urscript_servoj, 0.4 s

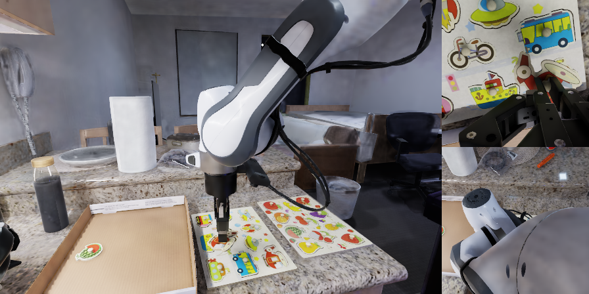R joints -3 2 30 -141 -2 141 -36, 415 216 77, -5 -1 -100, -91 41 4, 12. Camera 10 421 413, 87 -43 -25, -44 -90 0
servoj([-0.0529, 0.0303, 0.5310, -2.4572, -0.0277, 2.4589, -0.6260])
rq_move(220)

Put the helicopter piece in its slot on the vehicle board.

servoj([-0.0564, -0.1776, 0.4078, -2.7578, 0.0790, 2.6235, -1.3820])
rq_move(255)
